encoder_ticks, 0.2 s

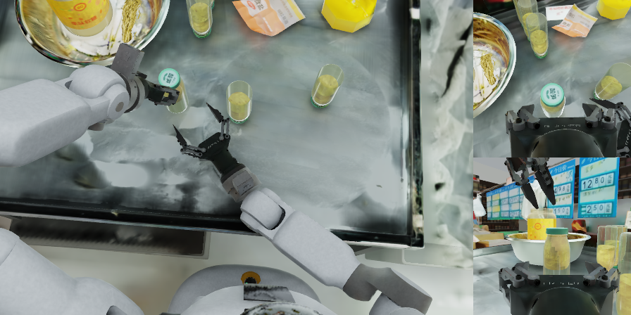R joints -53 79 -33 79 17 13 16, 493 193 108, 77 64 0, 64 -77 0, 95. L joints 108 46 -41 -110 -127 17 -8, 522 251 214, 46 -19 -87, -38 -92 0, 82. Camera 93 45 1263, 25 2 -97, 9 -100 0
1444,2946,1674,2943,2240,2200,2229,95,3278,2571,1584,792,605,2237,1957,82

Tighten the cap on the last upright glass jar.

1470,2945,1645,2931,2262,2210,2245,95,3275,2568,1587,793,595,2239,1949,82
